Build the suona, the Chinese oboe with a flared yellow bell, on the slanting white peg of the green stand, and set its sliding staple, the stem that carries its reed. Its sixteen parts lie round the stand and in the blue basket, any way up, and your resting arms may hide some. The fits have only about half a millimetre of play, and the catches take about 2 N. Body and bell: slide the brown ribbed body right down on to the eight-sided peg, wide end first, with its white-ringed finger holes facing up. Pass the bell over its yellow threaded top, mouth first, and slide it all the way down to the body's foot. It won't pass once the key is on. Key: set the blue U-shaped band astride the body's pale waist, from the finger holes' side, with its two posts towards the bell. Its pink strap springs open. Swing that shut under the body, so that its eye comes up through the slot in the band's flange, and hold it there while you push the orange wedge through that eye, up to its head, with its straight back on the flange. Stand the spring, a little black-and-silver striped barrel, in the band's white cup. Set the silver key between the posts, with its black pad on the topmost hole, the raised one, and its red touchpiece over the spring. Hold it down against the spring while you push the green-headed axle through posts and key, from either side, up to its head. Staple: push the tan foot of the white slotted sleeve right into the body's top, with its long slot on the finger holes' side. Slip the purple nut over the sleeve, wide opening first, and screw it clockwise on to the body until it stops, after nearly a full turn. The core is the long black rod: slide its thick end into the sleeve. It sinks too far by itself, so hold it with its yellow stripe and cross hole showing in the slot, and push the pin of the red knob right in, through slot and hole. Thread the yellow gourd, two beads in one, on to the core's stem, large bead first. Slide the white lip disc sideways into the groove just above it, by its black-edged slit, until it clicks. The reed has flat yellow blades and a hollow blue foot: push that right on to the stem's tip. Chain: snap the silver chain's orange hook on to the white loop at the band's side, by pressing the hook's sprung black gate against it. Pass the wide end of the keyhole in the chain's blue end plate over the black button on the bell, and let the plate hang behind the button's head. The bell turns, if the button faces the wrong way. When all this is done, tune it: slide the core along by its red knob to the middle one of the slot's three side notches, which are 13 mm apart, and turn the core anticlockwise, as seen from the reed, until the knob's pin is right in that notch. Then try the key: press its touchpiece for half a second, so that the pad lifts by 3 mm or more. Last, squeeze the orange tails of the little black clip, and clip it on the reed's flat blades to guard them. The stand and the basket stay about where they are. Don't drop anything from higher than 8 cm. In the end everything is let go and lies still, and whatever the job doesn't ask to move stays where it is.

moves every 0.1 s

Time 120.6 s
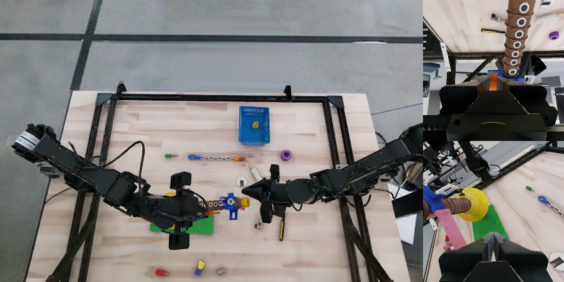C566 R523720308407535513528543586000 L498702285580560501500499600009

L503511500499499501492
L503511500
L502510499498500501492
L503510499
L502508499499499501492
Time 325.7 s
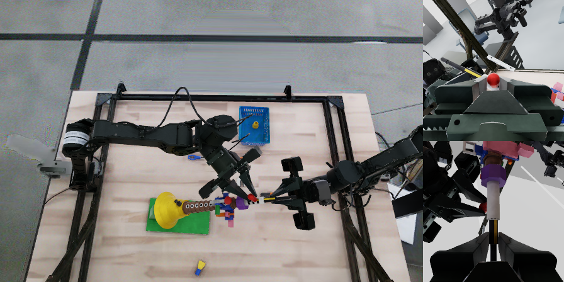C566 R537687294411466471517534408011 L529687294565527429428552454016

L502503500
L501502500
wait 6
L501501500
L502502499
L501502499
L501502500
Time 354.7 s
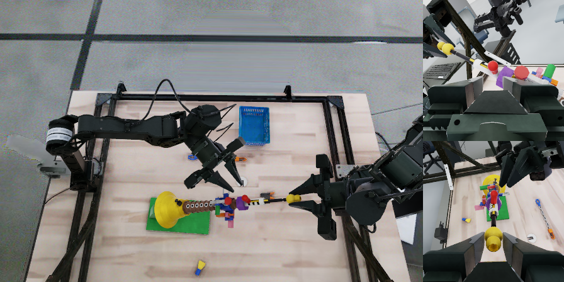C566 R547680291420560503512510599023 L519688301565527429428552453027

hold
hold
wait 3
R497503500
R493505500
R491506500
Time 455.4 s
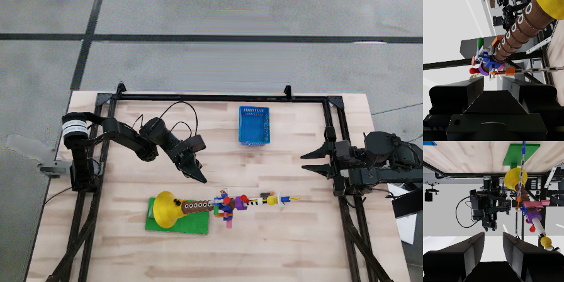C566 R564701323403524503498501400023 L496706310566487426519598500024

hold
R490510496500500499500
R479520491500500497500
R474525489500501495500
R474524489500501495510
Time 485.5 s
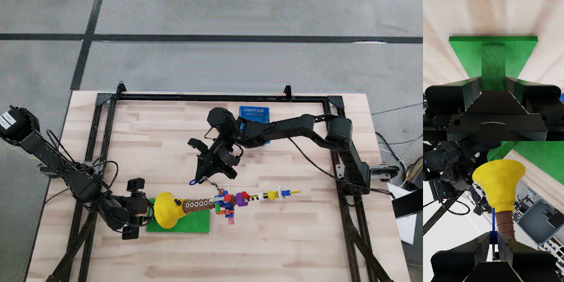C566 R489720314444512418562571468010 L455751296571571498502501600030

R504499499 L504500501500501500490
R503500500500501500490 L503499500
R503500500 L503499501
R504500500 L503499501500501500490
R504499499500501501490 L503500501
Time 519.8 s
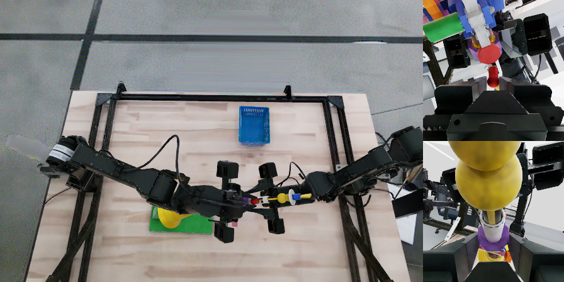C566 R521698293403483482486475596036 L529690291590542512506461592017

L500500498510492500500
L500500499510493500500
L500501498510493500500
L501501498510492500500
L500501498510492500500
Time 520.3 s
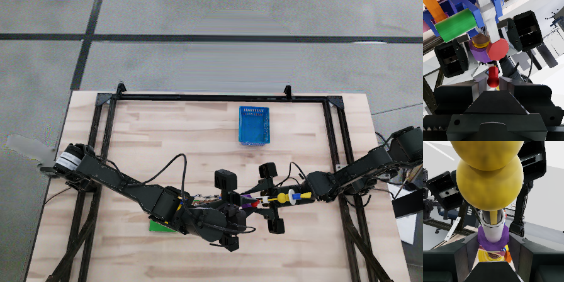C566 R521698293403483482486475596036 L529690290588537530495445583017

L500502499510492500500
L500501498510492499500
L501501498510493499500
L501501498509493500500
L501501499509493500500
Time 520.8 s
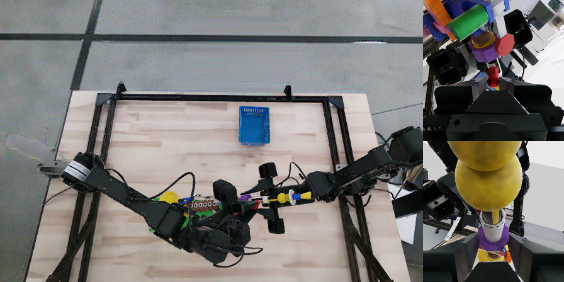C566 R521698293403483482486475596036 L530691290583530547484432571017

L500501499509494500500
L500501499507495500500
L501500499506495500500
L501501500505496500500
L500500500505497500500
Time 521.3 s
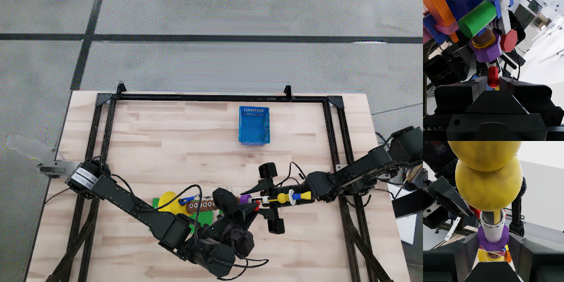C566 R521698293403483482486475596036 L530692289579523556479424561017

L500501499504497500500
L501501499504496500500
L501500499504496500500
L500500499504497499500
L500500500504497499500
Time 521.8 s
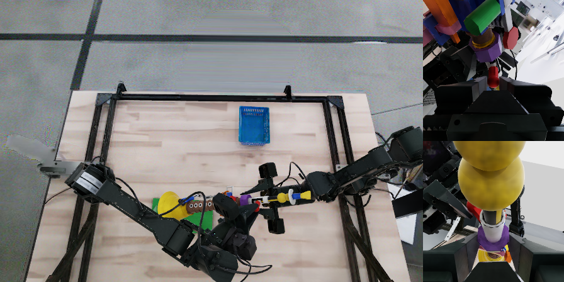C566 R521698293403483482486475596036 L530692289576518562475420554017

L500501500505497500500
L501500500503498500500
hold
hold
hold
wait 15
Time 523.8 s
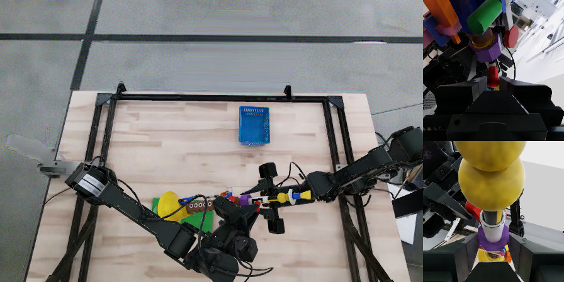C566 R521698293403483482486475596036 L531692289575516565474418550017

L500500500500500500514
L500500500500500500512
L499500499500500500508
hold
hold
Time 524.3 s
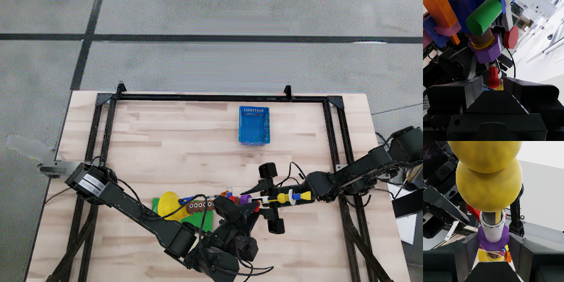C566 R521698293403483482486475596036 L531692289575516565474418551028

hold
hold
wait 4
L496500496
L491498493
L489498490
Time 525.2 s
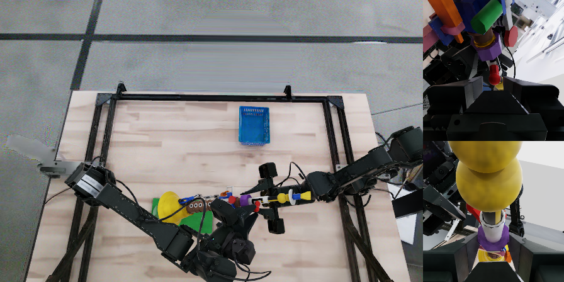C566 R521698293403483482486475596036 L529692287575516564474418550028

L492498494
L493497494
L491498491
L489498490
L492498493
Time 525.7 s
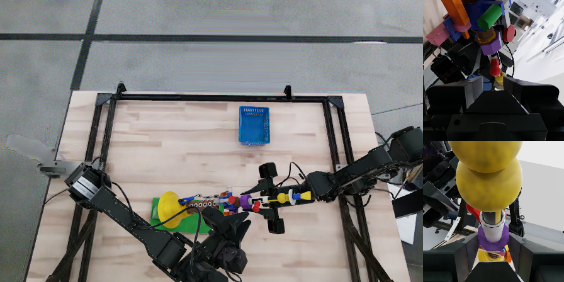C566 R521698293403483482486475596036 L524691283575516564474418550028

L494496500501502504500
L494493505503503507500
L491492507504504509500
L491492508505504510500
L493494506504504509500
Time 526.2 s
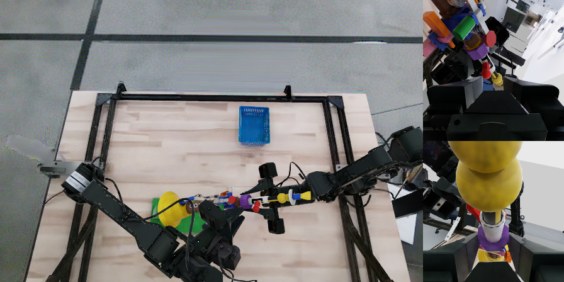C566 R521698293403483482486475596036 L520688285576521562486413547028

L493496506504504509472
L491496508504504509472
L490496509504503509484
L494498506502502506500
L495501505502501505500
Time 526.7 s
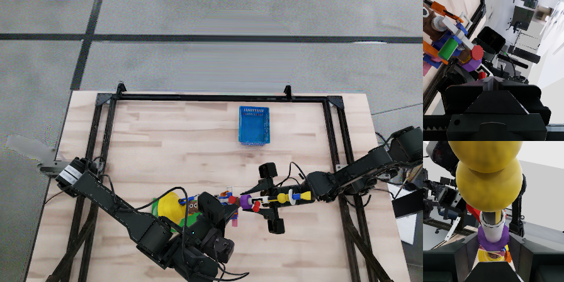C566 R521698293403483482486475596036 L516686289575528560501409542000

L494502506501501505500
L493504507502501506500
L494503507501500505500
L495502506501500504500
L496503505501500503500
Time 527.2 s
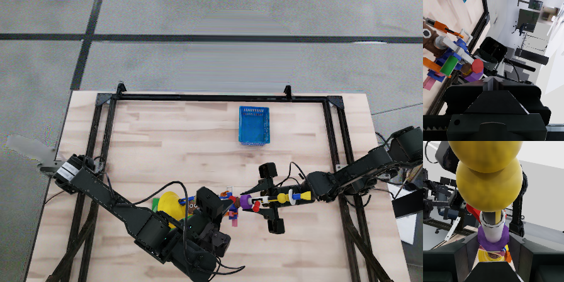C566 R521698293403483482486475596036 L513688293573533560509409540000

L497504504500500503500
L498504504500499503500
L498503504
L498503503500499502500
L498503503
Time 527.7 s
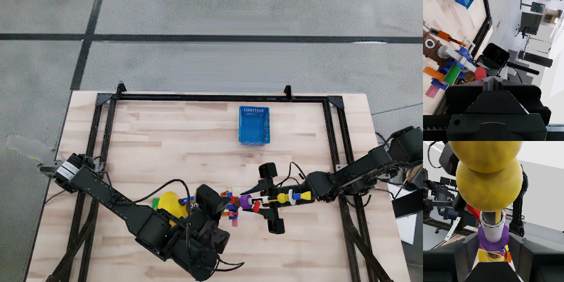C566 R521698293403483482486475596036 L512689295571536561513409539000

L498502503
L498504502501500501500
L498502502
L500502501500500501500
L502503501
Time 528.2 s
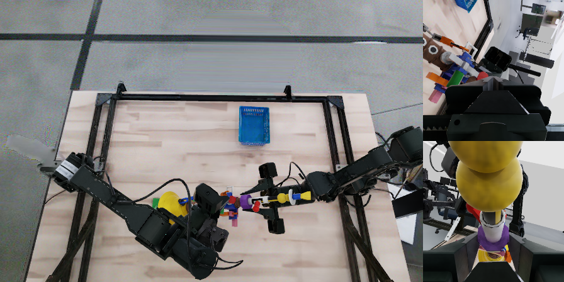C566 R521698293403483482486475596036 L511691296570537561514409539000

L502503501
L502504500
L502504500
L502503500
L503504500
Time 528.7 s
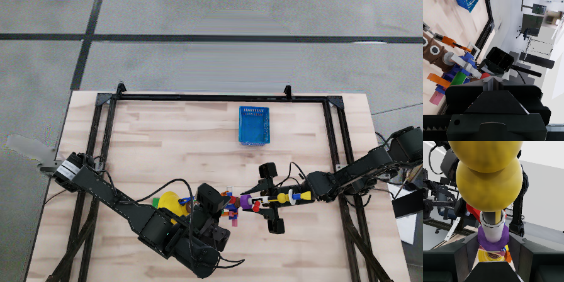C566 R521698293403483482486475596036 L512692296570537561513409539000

L502502500
hold
hold
hold
L501502500500500501500
L502503500
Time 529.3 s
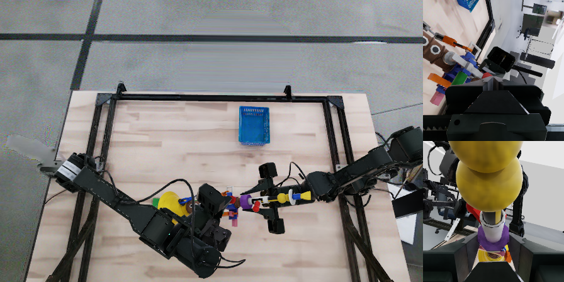C566 R521698293403483482486475596036 L513693296570537561514409539000

L502504500501499501500
L502503500
L502503500
L502503500
L502503501
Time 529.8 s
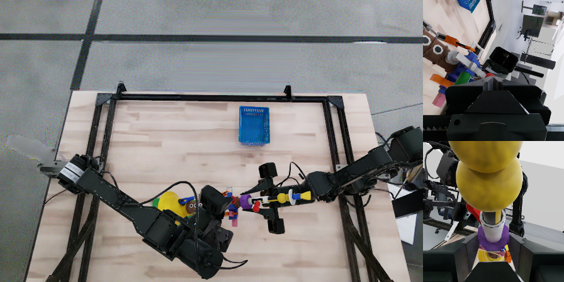C566 R521698293403483482486475596036 L514695296569537562514409539000

L502503500
L502503500
L502503500
L502503500
L502503501
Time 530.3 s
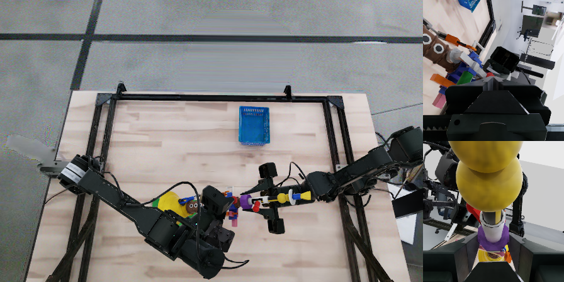C566 R521698293403483482486475596036 L515695296569537562514409539000

L501502500
L500503500
L500502500
L500503500
L500502500
hold
L501502500
L501502500
L500502500
L500502500
L500502500
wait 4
R500500500500500500490 L499500500
L498497501
L497496500
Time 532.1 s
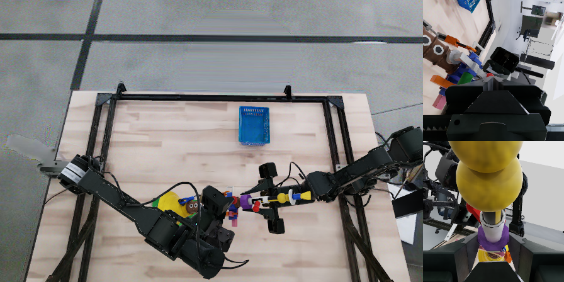C566 R521698293403483482486475596036 L514695296569537563515409538000

L497496500
L496495500
L496493500
L498494500
L498494500
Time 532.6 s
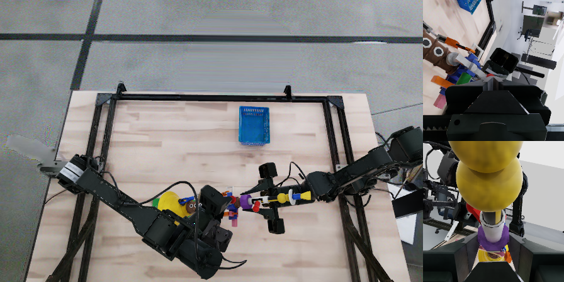C566 R521698293403483482486475596036 L513694296569538562515409538000

L497494500
L497494500
L497493501
L497493500
L497494501
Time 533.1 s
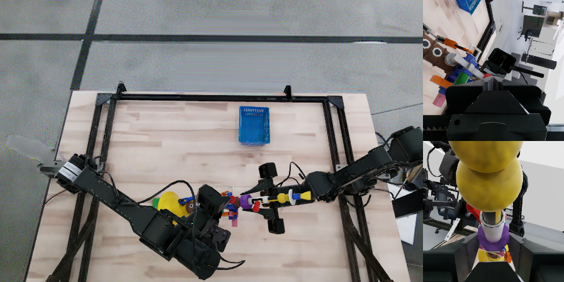C566 R521698293403483482486475596036 L512693296569538562516409538000

R500500500500500500514 L498494500
R500500500500500500511 L497494500
R500500500500500500508 L497493501
L497494501
L497493500
